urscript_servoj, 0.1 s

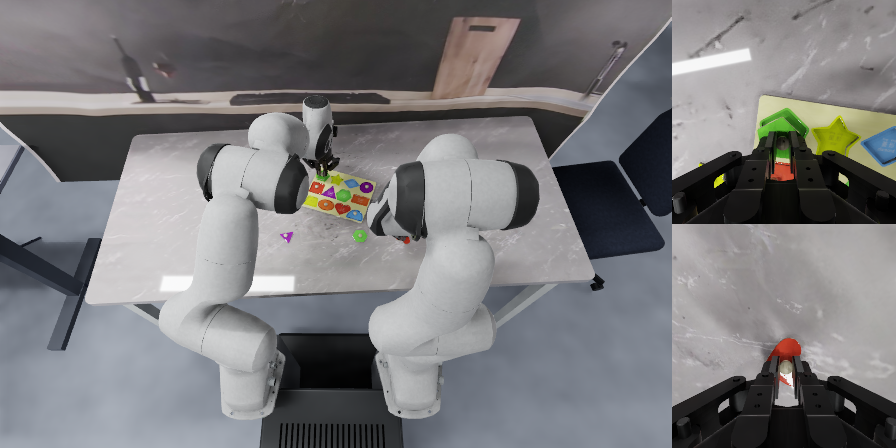R joints 1 8 -4 -159 2 166 80, 380 -243 26, 0 0 -100, -77 63 0, 12. L joints -23 39 6 -100 -5 140 -48, 637 29 37, 1 1 -100, -19 -98 -1, 12. Camera -198 -43 1121, 49 2 -87, -1 -100 -2
servoj([0.0130, 0.1365, -0.0622, -2.7717, 0.0310, 2.9048, 1.3974]) # right
rq_move(220) # right
servoj([-0.3932, 0.6790, 0.1024, -1.7536, -0.0843, 2.4370, -0.8403]) # left
rq_move(220) # left

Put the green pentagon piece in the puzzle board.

rq_move(255) # right
servoj([-0.3863, 0.6984, 0.0947, -1.7238, -0.1009, 2.4156, -0.8159]) # left
rq_move(255) # left
